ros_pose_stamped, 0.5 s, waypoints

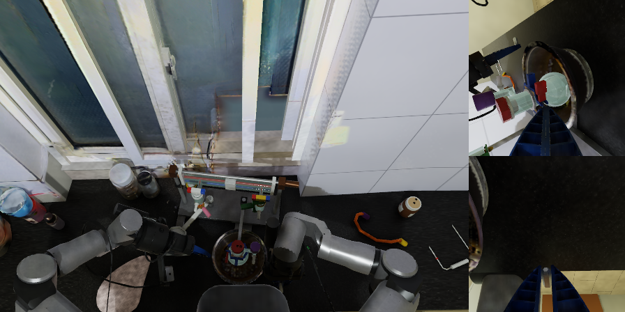R 221 -153 66, -27 2 -96, -1 -100 -2, 11. L 308 78 132, -15 -80 -58, 11 57 -81, 0. Camera 45 -24 1316, 45 1 -89, -1 -100 -2
right_pose: {position: {x: 0.2210, y: -0.1530, z: 0.0660}, orientation: {x: -0.991, y: 0.003, z: 0.136, w: 0.012}}
right_gripper: {position: 0.0106}
left_pose: {position: {x: 0.3078, y: 0.0781, z: 0.1323}, orientation: {x: -0.084, y: -0.885, z: 0.456, w: 0.040}}
left_gripper: {position: 0.0000}

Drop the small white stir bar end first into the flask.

right_pose: {position: {x: 0.1838, y: -0.0923, z: 0.1280}, orientation: {x: -0.843, y: 0.371, z: 0.365, w: 0.136}}
right_gripper: {position: 0.0000}
left_pose: {position: {x: 0.3076, y: 0.0782, z: 0.1321}, orientation: {x: -0.085, y: -0.885, z: 0.456, w: 0.041}}
